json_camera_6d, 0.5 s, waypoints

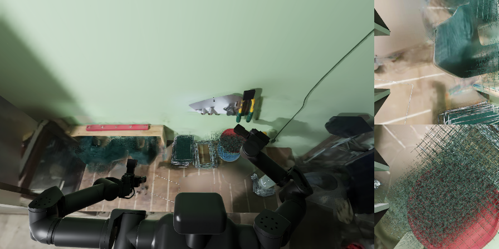R 353 159 1134, -2 46 89, 69 -63 35, 44. L -294 321 1148, 8 8 99, 99 11 -9, 70. Camera 1329, -1 -49 -87
{"right": {"position": [0.353, 0.159, 1.134], "rotation": [-0.723, -0.621, 0.304, 0.691, -0.635, 0.346], "gripper": 0.044}, "left": {"position": [-0.294, 0.321, 1.148], "rotation": [0.119, -0.990, 0.072, 0.990, 0.113, -0.085], "gripper": 0.070}}

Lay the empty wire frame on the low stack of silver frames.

{"right": {"position": [0.338, 0.180, 1.123], "rotation": [-0.795, -0.547, 0.263, 0.606, -0.698, 0.381], "gripper": 0.018}, "left": {"position": [-0.295, 0.321, 1.148], "rotation": [0.111, -0.991, 0.079, 0.991, 0.105, -0.079], "gripper": 0.070}}
